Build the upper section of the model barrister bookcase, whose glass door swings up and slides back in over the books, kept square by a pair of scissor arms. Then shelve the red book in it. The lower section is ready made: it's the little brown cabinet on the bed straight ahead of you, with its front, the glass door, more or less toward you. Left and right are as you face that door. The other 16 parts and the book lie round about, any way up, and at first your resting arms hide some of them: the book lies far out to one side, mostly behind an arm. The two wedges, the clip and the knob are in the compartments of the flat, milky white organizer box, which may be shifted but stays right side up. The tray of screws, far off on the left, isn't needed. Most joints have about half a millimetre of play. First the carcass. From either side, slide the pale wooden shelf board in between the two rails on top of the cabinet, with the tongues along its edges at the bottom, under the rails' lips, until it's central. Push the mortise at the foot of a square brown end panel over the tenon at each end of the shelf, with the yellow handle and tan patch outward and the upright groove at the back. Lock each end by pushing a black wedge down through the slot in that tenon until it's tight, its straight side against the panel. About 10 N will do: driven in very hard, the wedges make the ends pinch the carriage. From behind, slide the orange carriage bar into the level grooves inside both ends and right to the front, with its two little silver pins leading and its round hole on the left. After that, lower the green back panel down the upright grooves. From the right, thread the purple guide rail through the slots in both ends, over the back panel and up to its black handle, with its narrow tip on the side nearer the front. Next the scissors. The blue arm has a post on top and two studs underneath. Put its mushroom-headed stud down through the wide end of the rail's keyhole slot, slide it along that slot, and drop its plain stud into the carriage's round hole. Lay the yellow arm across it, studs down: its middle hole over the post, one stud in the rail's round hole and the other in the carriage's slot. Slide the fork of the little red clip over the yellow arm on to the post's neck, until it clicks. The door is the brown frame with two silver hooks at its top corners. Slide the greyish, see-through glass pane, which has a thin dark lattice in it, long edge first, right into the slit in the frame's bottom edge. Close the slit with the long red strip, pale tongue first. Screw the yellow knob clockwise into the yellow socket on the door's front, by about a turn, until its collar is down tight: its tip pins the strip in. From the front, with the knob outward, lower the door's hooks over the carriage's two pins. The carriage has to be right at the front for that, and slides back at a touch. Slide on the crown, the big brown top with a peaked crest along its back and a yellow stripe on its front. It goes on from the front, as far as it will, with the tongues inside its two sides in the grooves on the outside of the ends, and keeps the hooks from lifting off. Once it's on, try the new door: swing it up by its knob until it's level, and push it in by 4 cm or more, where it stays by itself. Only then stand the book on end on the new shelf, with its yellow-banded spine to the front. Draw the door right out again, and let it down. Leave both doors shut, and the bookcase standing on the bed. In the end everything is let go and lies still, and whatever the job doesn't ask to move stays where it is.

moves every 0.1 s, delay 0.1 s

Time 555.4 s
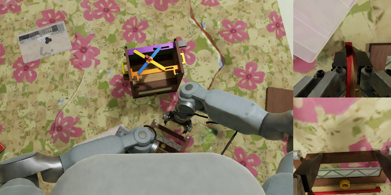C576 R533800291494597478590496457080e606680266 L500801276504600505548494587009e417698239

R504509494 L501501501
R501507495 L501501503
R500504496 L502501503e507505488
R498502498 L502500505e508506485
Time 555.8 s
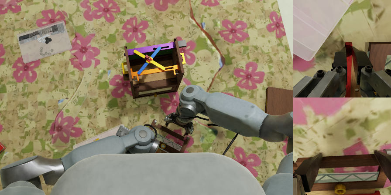C576 R534802289495597478590495457080e606680265 L501801276504600505548494588009e419699237

R498501499 L503501500
R499501499 L502501501
L502501502
L502501504e506503493
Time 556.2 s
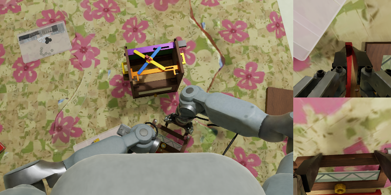C576 R534803289495597478590495457080e605681265 L502801277504600505547494588009e421701234

L501500503e505503492
R499501498
R499501498
R499501498
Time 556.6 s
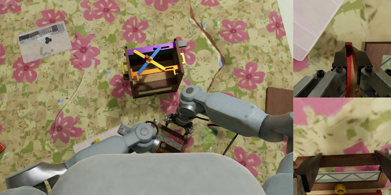C576 R534803289495598479590496457080e606680265 L502801278504600504547495588009e422701232

R499501498
R499501498
R499500498
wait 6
R500493500 L498500498
R501485501501498501500 L496500494
R501485501503492503521 L493499489
R501489502505487504521 L491498485
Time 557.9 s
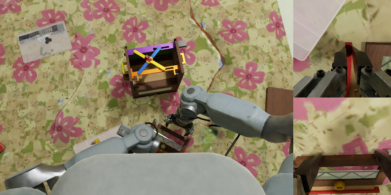C576 R534800288494598479591497459083e607679265 L501801277504600505547494588009e422701231

R502493502507485504515 L494498487e497500482
R502494502508484504500 L497500491e502502483
R502494499507484504500 L500500493
R502495498507484504500 L499500495
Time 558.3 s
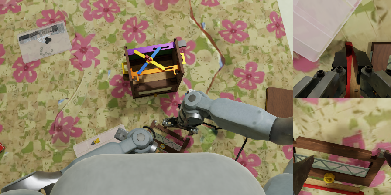C576 R534798286492599486598505481101e612676264 L499801275504600506547493588009e421701226

R502496499508483504500 L499500496
R502496498507483504500 L499500495
R502496498507484503500 L499500495e503501491
R502496499508484503500 L499500496e504502490
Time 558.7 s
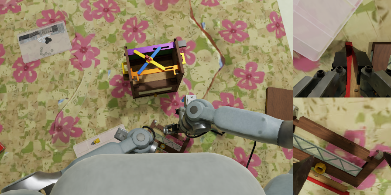C576 R535797284489599493599512507101e615673263 L499801274504600506547493588009e421701225

R501497497508484503500 L500500496
R502497497507484502500 L500500497
R502498497507483501500 L500500497
R502498499508483502500 L500500497
